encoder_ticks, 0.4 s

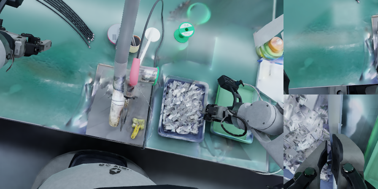R joints -122 25 100 -112 46 13 42, 378 -280 31, 18 40 -90, 1 -91 -40, 4. L joints 19 -13 -48 -132 8 48 -88, 392 275 279, 61 -3 -79, -4 -100 0, 111. Camera 143 33 859, 28 -10 -95, 19 -97 15
656,2337,3188,776,2571,2193,2531,4,2270,1895,1504,545,2141,2597,1050,111

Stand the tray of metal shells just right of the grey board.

649,2342,3195,778,2576,2195,2529,0,2270,1895,1504,545,2141,2597,1050,110
